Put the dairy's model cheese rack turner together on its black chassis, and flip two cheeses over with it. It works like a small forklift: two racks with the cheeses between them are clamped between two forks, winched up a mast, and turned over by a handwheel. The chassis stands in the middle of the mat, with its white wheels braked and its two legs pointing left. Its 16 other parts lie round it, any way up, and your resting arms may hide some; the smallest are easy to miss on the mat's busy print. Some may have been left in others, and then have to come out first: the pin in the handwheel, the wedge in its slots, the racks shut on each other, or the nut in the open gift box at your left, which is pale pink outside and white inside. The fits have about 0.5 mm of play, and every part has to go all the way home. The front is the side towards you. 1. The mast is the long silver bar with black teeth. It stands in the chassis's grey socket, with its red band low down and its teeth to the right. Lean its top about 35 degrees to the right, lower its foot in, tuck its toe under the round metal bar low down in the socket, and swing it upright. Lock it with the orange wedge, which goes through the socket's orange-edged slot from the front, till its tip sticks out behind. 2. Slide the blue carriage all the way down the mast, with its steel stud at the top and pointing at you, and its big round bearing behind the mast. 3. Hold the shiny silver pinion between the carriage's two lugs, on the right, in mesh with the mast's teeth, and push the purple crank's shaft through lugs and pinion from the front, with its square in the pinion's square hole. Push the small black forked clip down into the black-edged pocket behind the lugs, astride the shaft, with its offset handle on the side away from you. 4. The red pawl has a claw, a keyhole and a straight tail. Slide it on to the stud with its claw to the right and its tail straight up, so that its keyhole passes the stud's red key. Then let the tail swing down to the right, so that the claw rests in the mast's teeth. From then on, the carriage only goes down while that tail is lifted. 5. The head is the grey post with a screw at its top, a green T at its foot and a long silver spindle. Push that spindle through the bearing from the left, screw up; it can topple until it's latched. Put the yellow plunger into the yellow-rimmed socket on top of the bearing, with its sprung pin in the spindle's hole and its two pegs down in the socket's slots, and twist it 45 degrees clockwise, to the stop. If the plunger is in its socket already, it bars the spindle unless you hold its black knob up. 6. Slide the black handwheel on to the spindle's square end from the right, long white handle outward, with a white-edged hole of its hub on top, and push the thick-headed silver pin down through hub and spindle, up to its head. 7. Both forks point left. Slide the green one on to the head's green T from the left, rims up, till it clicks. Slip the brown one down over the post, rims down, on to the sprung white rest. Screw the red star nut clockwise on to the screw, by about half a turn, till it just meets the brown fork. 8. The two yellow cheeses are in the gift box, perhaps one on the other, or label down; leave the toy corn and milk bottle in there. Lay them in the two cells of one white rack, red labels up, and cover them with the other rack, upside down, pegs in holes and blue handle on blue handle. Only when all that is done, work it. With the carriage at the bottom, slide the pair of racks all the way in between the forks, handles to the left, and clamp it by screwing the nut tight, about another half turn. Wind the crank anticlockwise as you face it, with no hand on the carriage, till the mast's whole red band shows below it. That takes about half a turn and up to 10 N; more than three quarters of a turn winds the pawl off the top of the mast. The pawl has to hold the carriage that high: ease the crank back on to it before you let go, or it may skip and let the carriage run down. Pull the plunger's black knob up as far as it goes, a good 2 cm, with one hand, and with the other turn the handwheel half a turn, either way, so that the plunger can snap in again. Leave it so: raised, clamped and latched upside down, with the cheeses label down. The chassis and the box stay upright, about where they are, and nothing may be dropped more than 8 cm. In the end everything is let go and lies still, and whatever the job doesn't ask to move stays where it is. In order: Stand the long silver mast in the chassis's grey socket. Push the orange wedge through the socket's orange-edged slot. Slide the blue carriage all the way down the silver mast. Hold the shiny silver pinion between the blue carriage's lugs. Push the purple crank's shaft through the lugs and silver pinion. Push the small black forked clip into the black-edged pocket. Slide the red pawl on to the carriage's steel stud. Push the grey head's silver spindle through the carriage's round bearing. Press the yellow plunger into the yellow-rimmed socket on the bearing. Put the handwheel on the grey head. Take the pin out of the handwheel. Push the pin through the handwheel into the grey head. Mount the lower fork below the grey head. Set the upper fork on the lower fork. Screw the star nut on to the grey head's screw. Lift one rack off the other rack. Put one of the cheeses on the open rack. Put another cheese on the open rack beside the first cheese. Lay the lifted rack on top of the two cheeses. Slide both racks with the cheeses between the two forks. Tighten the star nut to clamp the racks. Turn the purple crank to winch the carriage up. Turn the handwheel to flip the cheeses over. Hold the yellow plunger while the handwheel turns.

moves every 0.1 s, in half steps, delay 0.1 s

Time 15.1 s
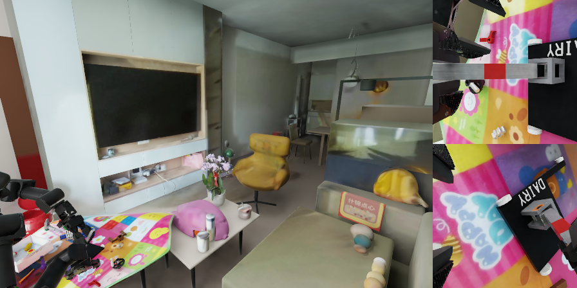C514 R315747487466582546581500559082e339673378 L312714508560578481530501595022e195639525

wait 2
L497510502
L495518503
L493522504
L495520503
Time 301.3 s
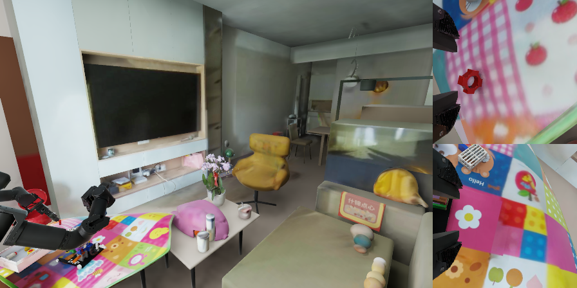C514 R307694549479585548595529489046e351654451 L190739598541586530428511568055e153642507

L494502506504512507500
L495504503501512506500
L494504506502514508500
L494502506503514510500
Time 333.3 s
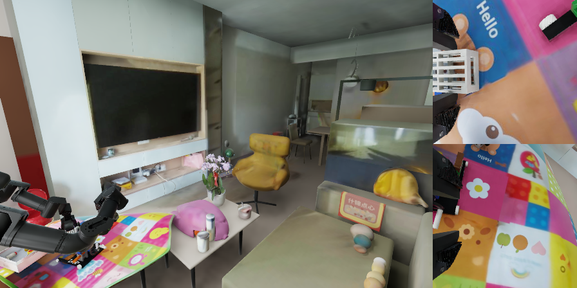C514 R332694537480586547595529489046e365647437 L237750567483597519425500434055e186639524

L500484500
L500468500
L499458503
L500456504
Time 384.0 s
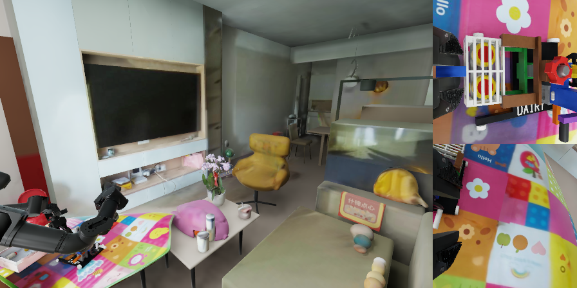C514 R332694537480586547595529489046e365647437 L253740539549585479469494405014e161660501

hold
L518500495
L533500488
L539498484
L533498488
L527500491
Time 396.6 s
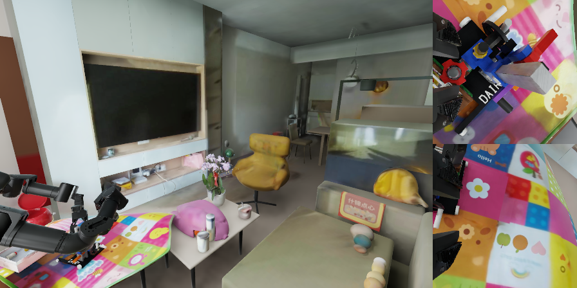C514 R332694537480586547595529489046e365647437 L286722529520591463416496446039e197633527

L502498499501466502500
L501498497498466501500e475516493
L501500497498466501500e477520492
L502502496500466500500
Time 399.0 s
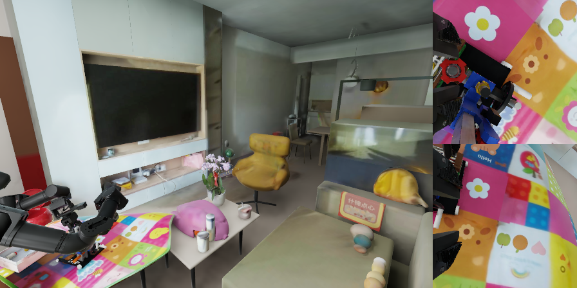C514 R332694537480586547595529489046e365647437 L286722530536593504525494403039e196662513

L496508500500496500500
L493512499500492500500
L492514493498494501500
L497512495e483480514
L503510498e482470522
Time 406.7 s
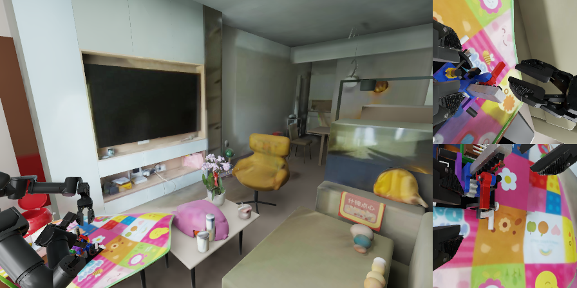C514 R310710498517571568596505471029e357665394 L295700531532569435410500456025e205636526

R431538479513502499500
R435536486515502498500
R436532497525504495500
R441534490516502500500e437532467
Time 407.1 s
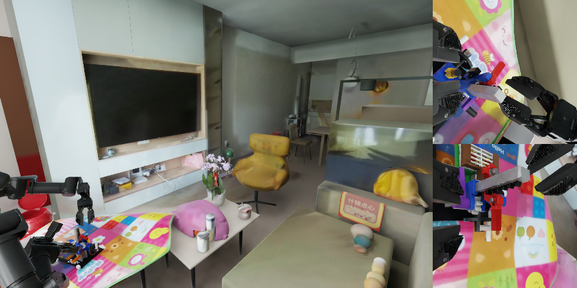C514 R297715498522557579595507469029e345674388 L295700531532569435410500456025e205636526

R447532488513502499500e442526471
R454522501521504497500
R450528496518502499500
R471522493506502499500
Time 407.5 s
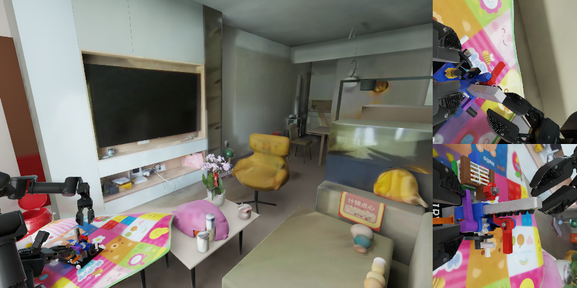C514 R288719498524545586594509468029e335679384 L295700531532569435410500456025e205636526

R477514497506502499500
R479508503511502499500
R474516499509500500500
R481512499506500499500
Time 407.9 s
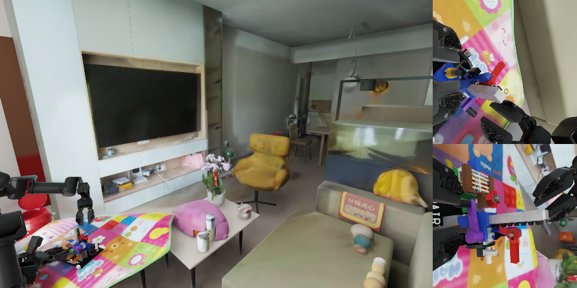C514 R284720498526539588594510468029e330681384 L295700531532569435410500456025e205636526

R483510498504500500500
R484506500506500499500
R486506499504500500500
R488506500504500500500
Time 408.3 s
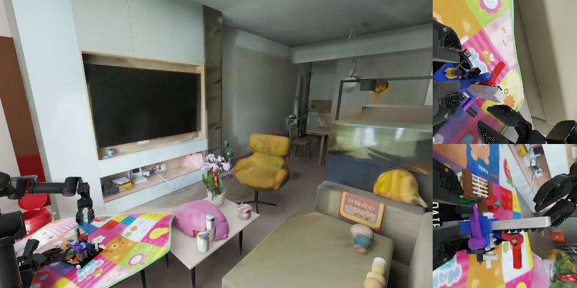C514 R281722498526536590594511468029e327682384 L295700531532569435410500456025e205636526

R487504501504502500500
R488506500503500501500
R495504498
hold
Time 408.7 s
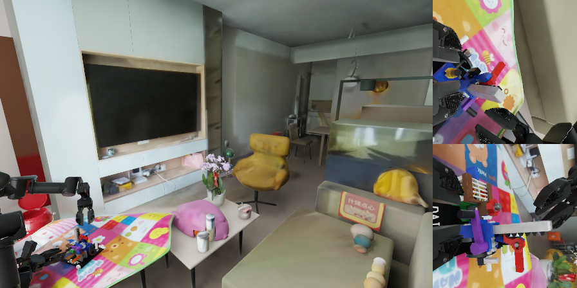C514 R280722499527533590594512468029e325683384 L295700531532569435410500456025e205636526

Re492500493
Re492500493
hold
hold
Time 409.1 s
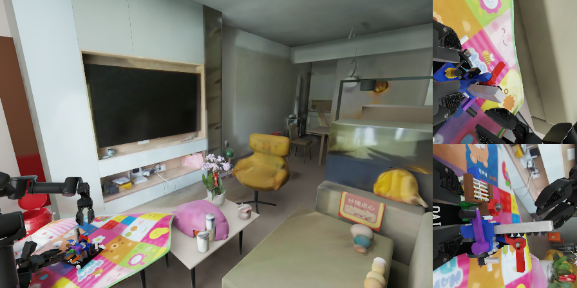C514 R280722498526533590594512468029e324683384 L295700531532569435410500456025e205636526

hold
R506504515
R511506528
R517510543
R517514550
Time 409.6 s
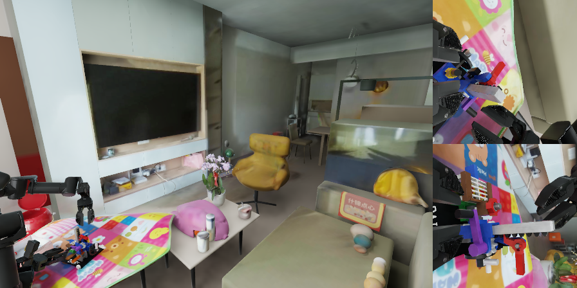C514 R281724503526534590594512468029e324684386 L295700531532569435410500456025e205636526

R511510531502502499471
R505504509502502499471
R500502500500500500481
R502502499499500498487
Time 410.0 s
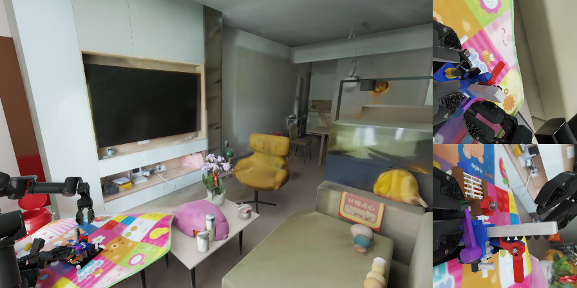C514 R282725507527533591594512468014e323685388 L295700531532569435410500456025e205636526

R502502499499500498487
R502502499500500500487
R505510497
R508522498
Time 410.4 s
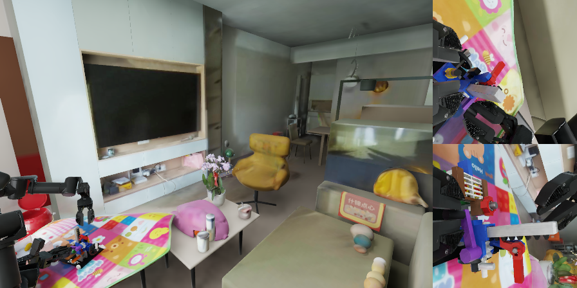C514 R282725507527533591594513468014e323685388 L295700531532569435410500456025e205636526

R513528495
R518528495
R521524493
R525524491e503494485
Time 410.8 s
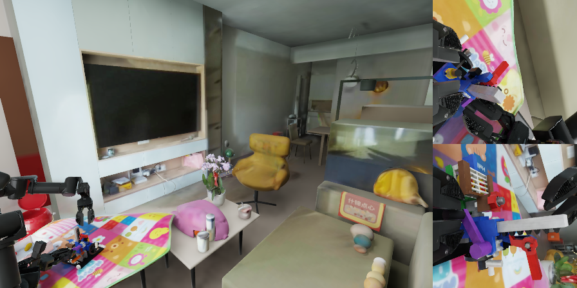C514 R285729506526532591594513468014e323684387 L295700531532569435410500456025e205636526

R529522490e505494484
R531520489
R533514488
R533510488
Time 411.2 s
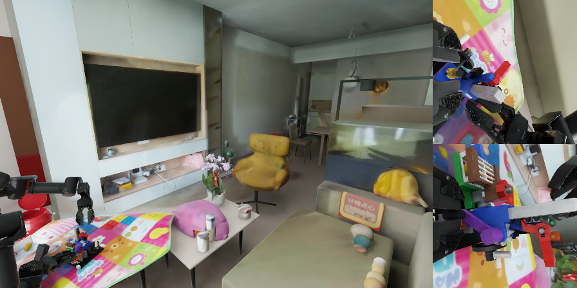C514 R289732505526533591594513468014e325683385 L295700531532569435410500456025e205636526

R534506487
R534504487
R536498486
R537494488
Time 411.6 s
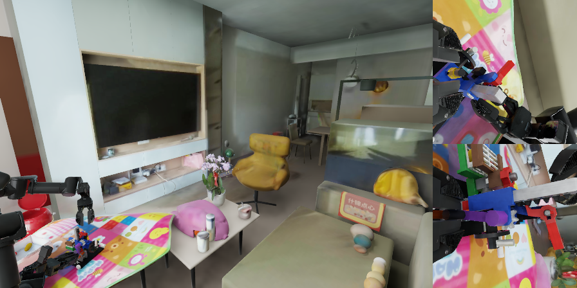C514 R296732503526533591594513468014e329681383 L295700531532569435410500456025e205636526

R535490489
R534488487
R534482487
R533480488e519480477
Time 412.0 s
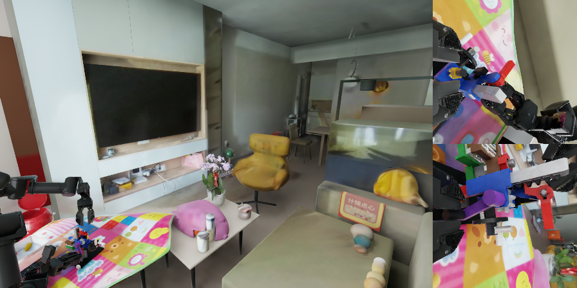C514 R302729500526533591594513468014e335677380 L295700531532569435410500456025e205636526

R531476489e518480478
R529472490
R527468491
R523464492
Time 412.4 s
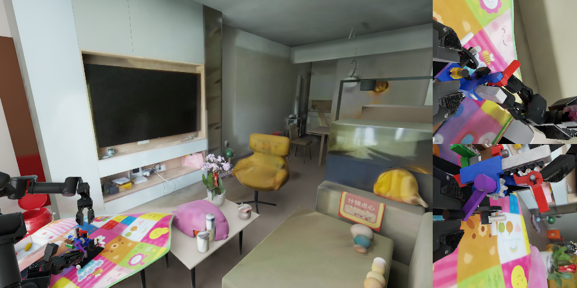C514 R307724499526533591594512468014e339673377 L295700531532569435410500456025e205636526

R519462494
R518462495
R514458497
R511456496
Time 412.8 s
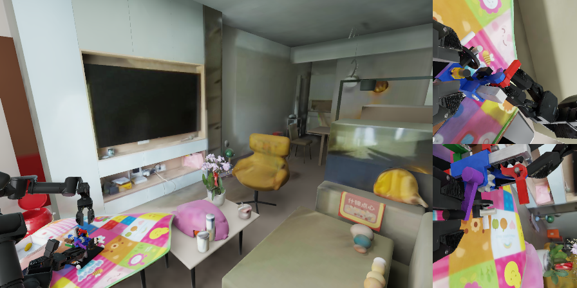C514 R310717497527533590594512468014e344669376 L295700531532569435410500456025e205636526

R506454499
R502454499
R498454501e502492492
R495454503e500496491
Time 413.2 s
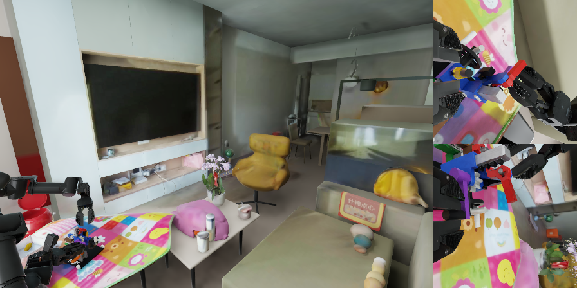C514 R311708497527533590594512468015e347667376 L295700531532569435410500456025e205636526

R497472502
R498486501
R500496500
R500496500
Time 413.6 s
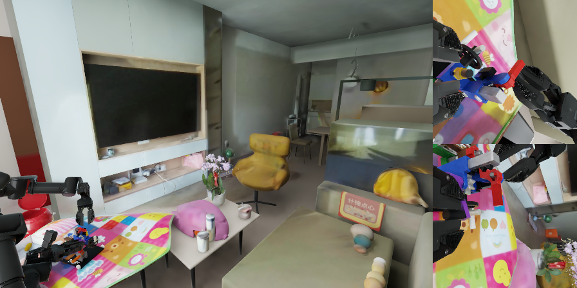C514 R310705497527533590594512468015e347666375 L295700531532569435410500456025e205636526

R500496500
R500496500
R500496500
R500496500
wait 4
R503510501
R504522500
R503522498
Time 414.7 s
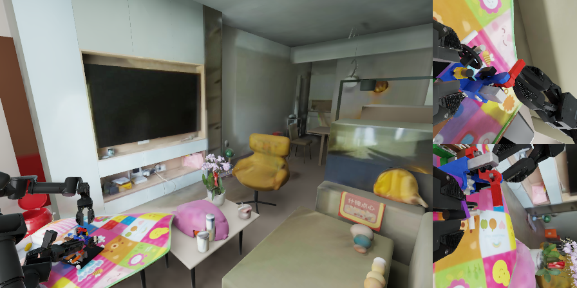C514 R310706497527533591594512468015e346666375 L295700531532569435410500456025e205636526

R502520499
R502518499
R502520499
R500516500
